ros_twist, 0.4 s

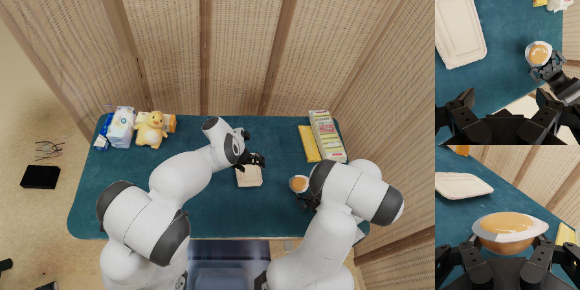R 425 -340 85, 81 49 -32, 59 -69 43, 66. L 417 -95 242, -6 -56 -83, -9 -82 56, 85. Camera -117 39 1242, 54 2 -84, 6 -100 2

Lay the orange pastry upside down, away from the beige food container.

right_twist: {linear: {x: 0.000, y: -0.011, z: -0.056}, angular: {x: 0.94, y: 0.34, z: -0.59}}
right_gripper: {position: 0.066}
left_twist: {linear: {x: 0.000, y: 0.000, z: 0.000}, angular: {x: 0.00, y: 0.00, z: 0.00}}
left_gripper: {position: 0.085}
